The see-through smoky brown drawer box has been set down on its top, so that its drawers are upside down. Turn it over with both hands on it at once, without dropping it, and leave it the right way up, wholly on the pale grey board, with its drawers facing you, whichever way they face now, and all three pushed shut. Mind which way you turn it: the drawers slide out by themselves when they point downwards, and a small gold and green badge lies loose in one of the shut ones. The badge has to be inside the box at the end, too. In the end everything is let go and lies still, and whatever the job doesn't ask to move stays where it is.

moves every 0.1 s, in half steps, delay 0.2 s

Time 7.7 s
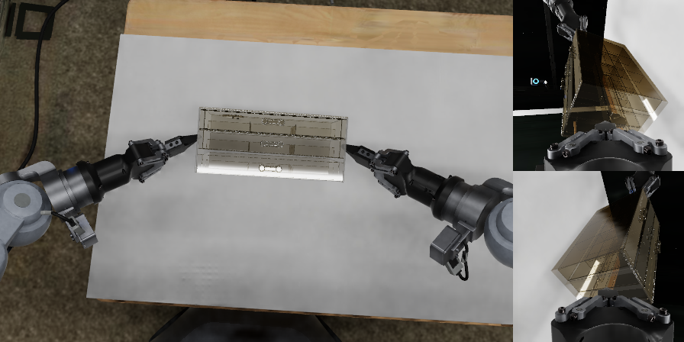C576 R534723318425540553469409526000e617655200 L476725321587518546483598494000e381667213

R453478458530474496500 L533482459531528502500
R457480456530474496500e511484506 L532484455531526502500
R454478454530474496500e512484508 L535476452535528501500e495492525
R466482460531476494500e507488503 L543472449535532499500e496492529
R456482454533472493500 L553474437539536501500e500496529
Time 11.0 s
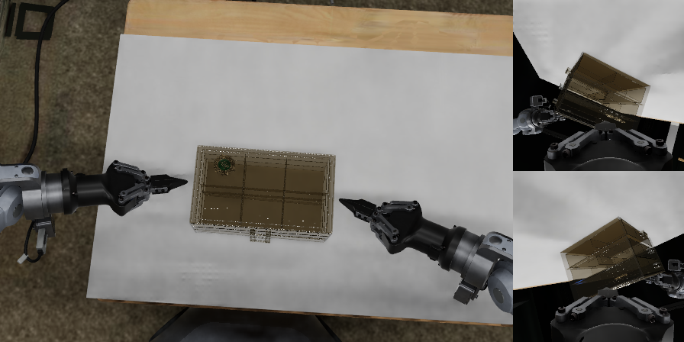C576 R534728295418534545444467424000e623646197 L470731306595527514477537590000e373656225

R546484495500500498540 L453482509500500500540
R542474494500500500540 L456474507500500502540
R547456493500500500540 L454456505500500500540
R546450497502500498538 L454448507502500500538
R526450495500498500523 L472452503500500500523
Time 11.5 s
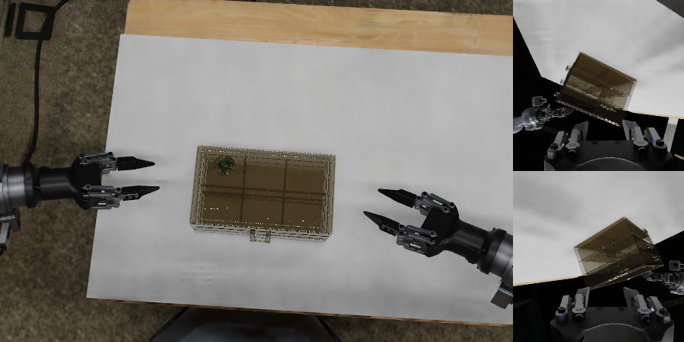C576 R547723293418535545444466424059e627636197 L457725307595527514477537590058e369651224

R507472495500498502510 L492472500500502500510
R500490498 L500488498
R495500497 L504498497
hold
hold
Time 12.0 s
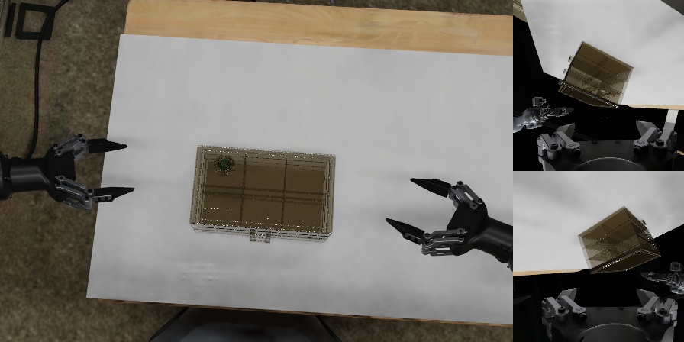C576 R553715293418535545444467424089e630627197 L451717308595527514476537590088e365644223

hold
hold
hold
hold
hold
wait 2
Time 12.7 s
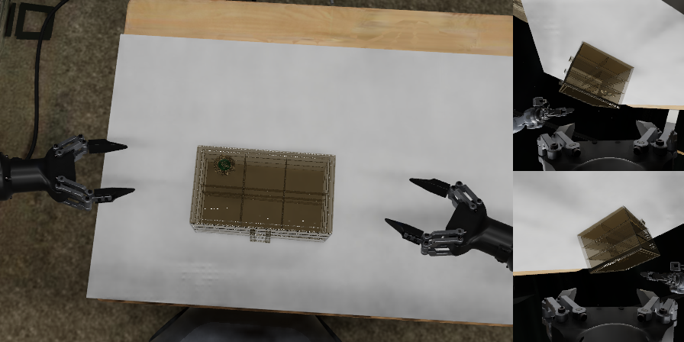C576 R553715293418535545444467424089e630627197 L451717308595527514477537590088e365644223

hold
hold
hold
hold
hold
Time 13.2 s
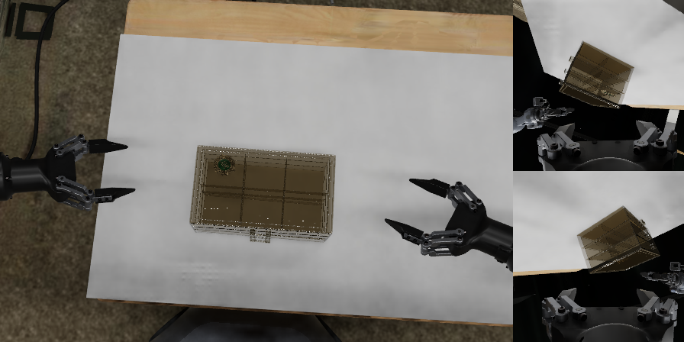C576 R553715293418535545444467424089e630627197 L451717308595527514477537590088e365644223

done
